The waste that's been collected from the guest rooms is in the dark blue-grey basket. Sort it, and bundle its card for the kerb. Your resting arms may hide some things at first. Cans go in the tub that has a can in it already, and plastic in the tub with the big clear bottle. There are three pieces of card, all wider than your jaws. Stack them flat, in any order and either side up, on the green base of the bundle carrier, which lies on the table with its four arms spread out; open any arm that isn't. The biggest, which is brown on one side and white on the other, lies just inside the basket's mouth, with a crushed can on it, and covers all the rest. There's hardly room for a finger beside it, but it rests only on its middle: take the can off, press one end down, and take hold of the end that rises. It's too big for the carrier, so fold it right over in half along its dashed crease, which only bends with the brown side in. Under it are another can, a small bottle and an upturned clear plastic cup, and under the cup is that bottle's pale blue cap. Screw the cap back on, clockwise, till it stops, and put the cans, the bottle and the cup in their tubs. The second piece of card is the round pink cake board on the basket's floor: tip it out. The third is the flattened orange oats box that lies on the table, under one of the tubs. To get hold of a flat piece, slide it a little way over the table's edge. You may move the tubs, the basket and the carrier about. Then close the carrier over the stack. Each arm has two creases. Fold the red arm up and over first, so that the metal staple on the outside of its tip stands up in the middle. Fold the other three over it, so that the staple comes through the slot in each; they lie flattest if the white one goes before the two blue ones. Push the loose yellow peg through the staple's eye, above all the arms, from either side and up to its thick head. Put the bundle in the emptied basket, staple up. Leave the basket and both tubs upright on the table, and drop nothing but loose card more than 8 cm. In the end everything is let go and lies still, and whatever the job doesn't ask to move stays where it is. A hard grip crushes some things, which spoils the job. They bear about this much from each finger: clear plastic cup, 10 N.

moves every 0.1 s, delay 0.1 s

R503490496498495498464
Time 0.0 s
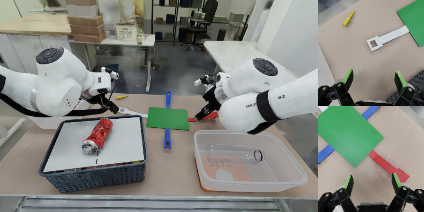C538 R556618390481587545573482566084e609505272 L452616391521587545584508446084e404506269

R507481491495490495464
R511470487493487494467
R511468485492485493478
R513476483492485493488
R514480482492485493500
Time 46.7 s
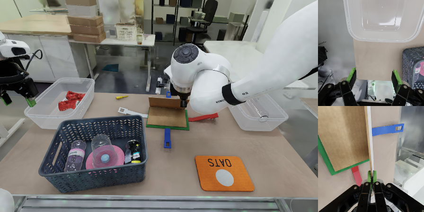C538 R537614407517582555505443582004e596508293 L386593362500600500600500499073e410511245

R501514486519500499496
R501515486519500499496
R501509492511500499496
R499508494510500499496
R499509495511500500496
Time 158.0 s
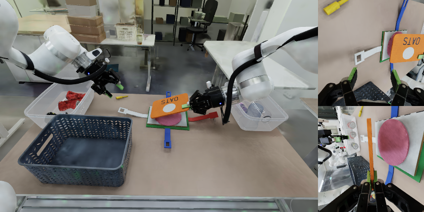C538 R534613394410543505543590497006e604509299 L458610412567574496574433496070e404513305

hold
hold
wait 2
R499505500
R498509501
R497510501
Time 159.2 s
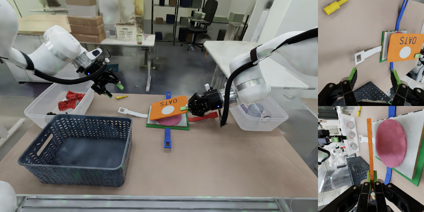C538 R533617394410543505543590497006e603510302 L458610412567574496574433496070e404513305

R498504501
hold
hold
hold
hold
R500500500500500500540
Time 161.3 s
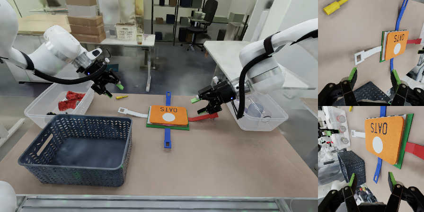C538 R546610392419558498558581504070e607507294 L458610412567574496574433496070e404513305

R505485496502491484500
R506487498503490484500
R506490498503490485500
R508493499504489486500
R509496500505488487500
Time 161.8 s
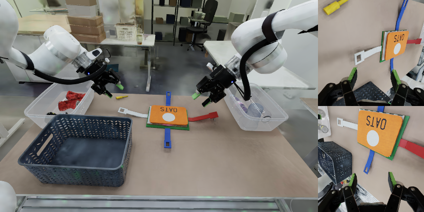C538 R549603391440579490577561521070e608506288 L458610412567574496574433496070e404513305

R509497501505488487500
R508498503506488487500
R509500503506488488500
R509502504506487489500
R510503504507487489500
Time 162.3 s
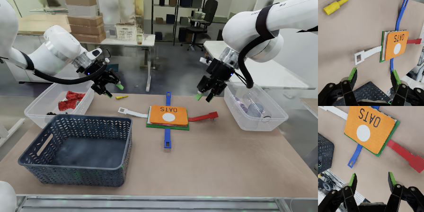C538 R553601392462592489580538545070e607506288 L458610412567574496574433496070e404513305

R510503505507487489500
R510504504507487489500
R510504504508487490500
R510505505509487490500
R510506503509488490500
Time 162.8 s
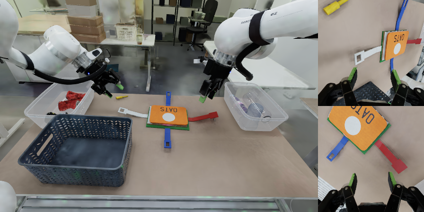C538 R559603395483599496571515569070e606506287 L458610412567574496574433496070e404513305

R510506502509488490500
R509506502510488490500
R509507502511489491500
R509508501512489491500
R510508500512489491500
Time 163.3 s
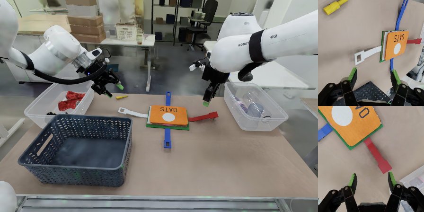C538 R563606396500599513554489583070e607505282 L458610412567574496574433496070e404513305

R508508499513490492500
R508509500514491493500
R508510499515492493500
R508510498515492493500
R507509498516492494500
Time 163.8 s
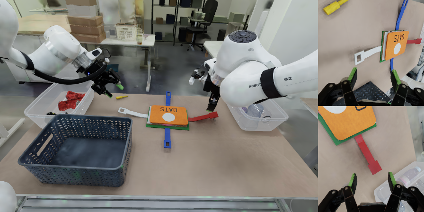C538 R567610396509592538535461585070e609505274 L458610412567574496574433496070e404513305

R507510498516492494500
R506511497517493495500
R505510498517494495500
R506510498517493496500
R505510499517493496500
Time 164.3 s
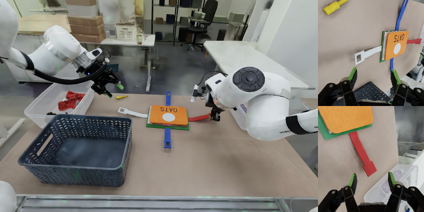C538 R569615395511576564519435573070e606505269 L458610412567574496574433496070e404513305

R504512500518492495500
R504515501520491495500
R504519509519492496500
R502521513515492498500
R499518513510494499500
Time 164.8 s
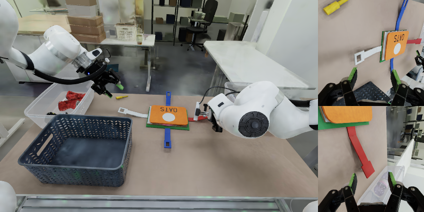C538 R572621396508556583505417555070e603505273 L458610412567574496574433496070e404513305

R500512511504498500500
R500505509
R499506508
R500507507
R500506507
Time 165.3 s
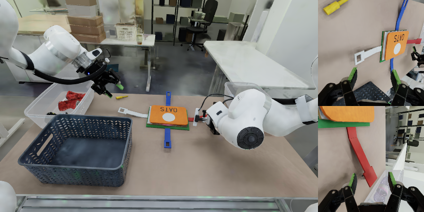C538 R572626400505550586503414550070e603505283 L458610412567574496574433496070e404513305

R500505507
R500506507
R499505506
R499502504
hold
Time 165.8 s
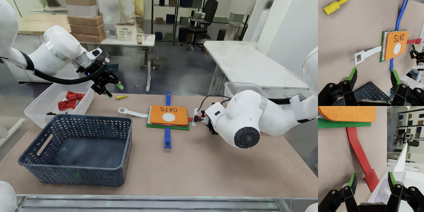C538 R572629403505550586503414550070e602506287 L458610412567574496574433496070e404513305

hold
hold
hold
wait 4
R500503506
R500505513
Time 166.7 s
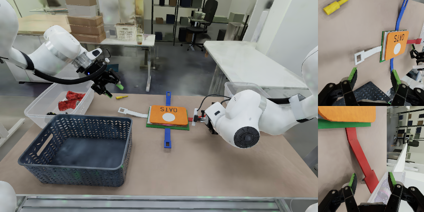C538 R572629403505550586503414550070e602506288 L458610412567574496574433496070e404513305

R500504520
R501501522
R497487513
R491476504
R484468499
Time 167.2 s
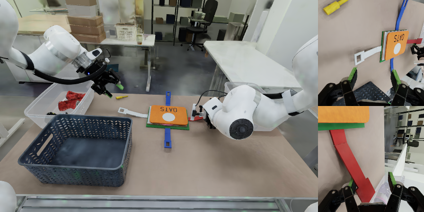C538 R571627412505550586503413550070e603507294 L458610412567574496574433496070e404513305

R481471499
R478479500
R475481501
R472484501
R471488501
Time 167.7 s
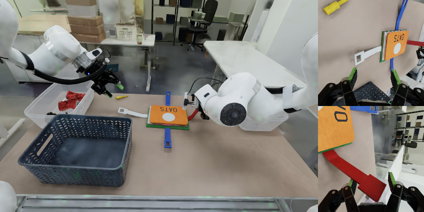C538 R560615412505550586503413550070e602506287 L458610412567574496574433496070e404513305

R470494501
R468499502
R469506502
R473510502
R484508501
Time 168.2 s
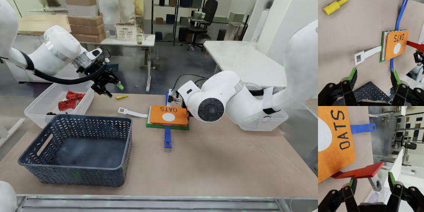C538 R544614413505550586503413550070e599507291 L458610412567574496574433496070e404513305

R490510501
R492511500
R490514500
R491511501
R496504501
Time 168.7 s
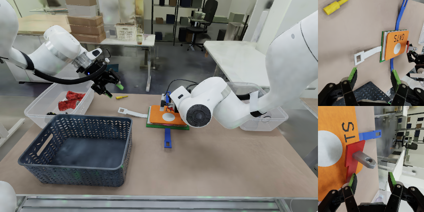C538 R538620413505550586503414550070e596509298 L458610412567574496574433496070e404513305

R498504500
R498505499
R498508499
R498507500
R498506501
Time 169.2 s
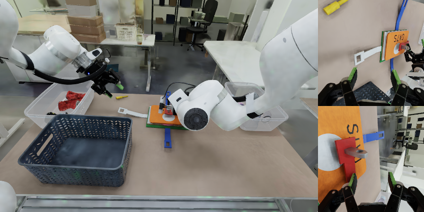C538 R537623413505550586503414550070e595510301 L458610412567574496574433496070e404513305

R498505500
R498503500
hold
hold
hold
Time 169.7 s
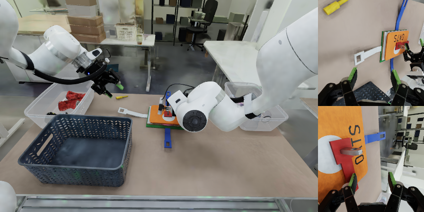C538 R536624414505550586503413550070e595511302 L458610412567574496574433496070e404513305

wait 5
R500490489 L500511499
R499479479 L501522499
R501478482 L501519500
R500479482 L502517500
R499483479499500499500 L502518499
R498481481 L503519499
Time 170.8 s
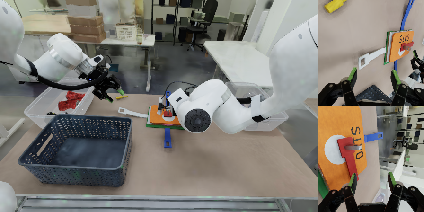C538 R535618405505551586503414551070e597508292 L458618412567574495574433496070e403515308

R496484477498501500500 L506521500501499500500
R494493474495501500500 L508521500
R489492468495500500500 L510525499
R490491467496500500500 L509522501
R490497468494501500500 L504509501
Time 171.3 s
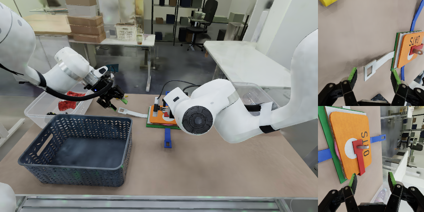C538 R530613391504557582504417556070e599506280 L462630411567574496574433496070e403517313

R489496470494501500500
R489495469495500500500 L500498500
R490496468495500500500
R490496469494500499500
R489495469494500499500
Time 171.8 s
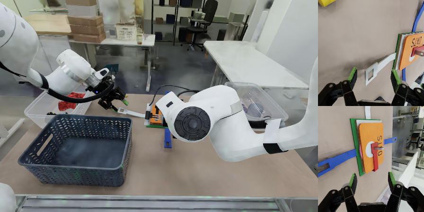C538 R524613374504565575504424565070e601505271 L463632411567574496574433496070e402518315

R495496482
R497496484498501500500
R496497484497501500500
R493496479497500500500
R497495488
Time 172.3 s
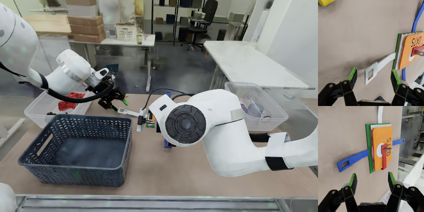C538 R519612363504571570504430571070e603505266 L463631411567574496574433496070e402518315

R499497493499500500500
R498498492498500500500
R497497490
R498495492499500500500
R499496494
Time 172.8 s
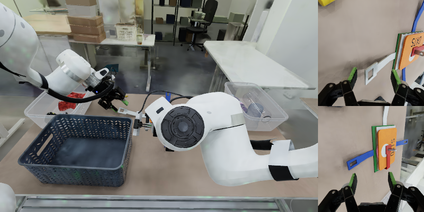C538 R517612358504573568504432573070e604505265 L463631411567574497574433496070e402518314

R499497493499500500500
R498497493
R499496493499500500500
R500496497
R501496500
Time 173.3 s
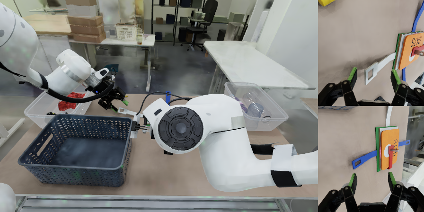C538 R516612355504574567504433574070e604505264 L463631411567574497574433496070e402518314

R501497501
R501497500
R501497500
R501497500
hold
hold
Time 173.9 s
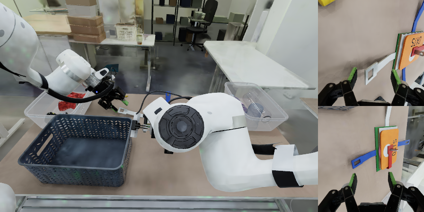C538 R516611355504574567504433574070e605506263 L463631411567574497574433496070e402518315

hold
L500503500
L500506500
L501506500
L501507501
L501507501
L501506500
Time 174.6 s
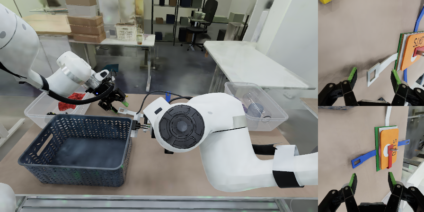C538 R516611355504574567504433574070e605506263 L462634411567574497574433496070e402518315

L501506500
L500500500
L500500500
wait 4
L506496500
L511492500
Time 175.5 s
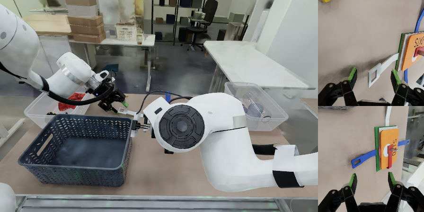C538 R516611355504574567504433574070e605506263 L463634411567574497574433496070e402518315

L515486500
L514483500
L511476500
L510471500
L511469499
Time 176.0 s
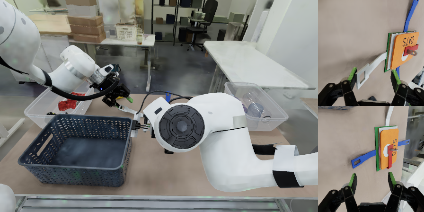C538 R516611355504574567504433574070e605506263 L469625411567574497574433496070e405516312

L513471499
L516474500
L518475500
L521477499
L523479499
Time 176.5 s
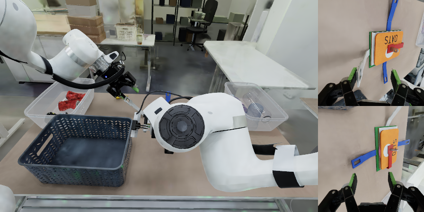C538 R516611355504574567504433574070e605506263 L478610410567574497574433496070e408513306

L525482499
L527484499
L528488499
L529490500
L531494501
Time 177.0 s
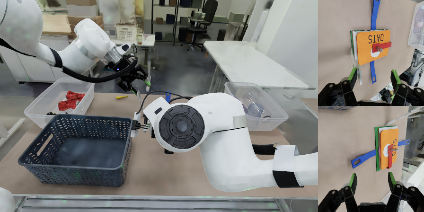C538 R516611355504574567504433574070e605506263 L492601409567574496574433496070e410513305

L532497502
L532501502
L531503501
L529510501
L528515501
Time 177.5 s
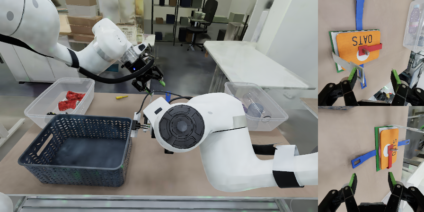C538 R516611355504574567504433574070e605506263 L508600408567574496574433496070e413516310

L523523502
L520526502
L515529502
L512527502
L507517502
